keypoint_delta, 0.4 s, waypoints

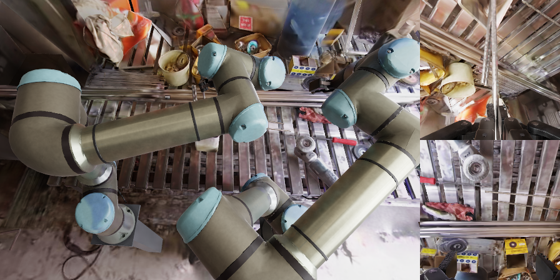R 383 588 510, 3 88 48, -100 0 5, 87. L -11 607 567, -51 68 53, -78 -9 -62, 7. Camera 1014, 1 87 49, 100 -1 0

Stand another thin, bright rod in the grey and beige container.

L493613503505500503494499494
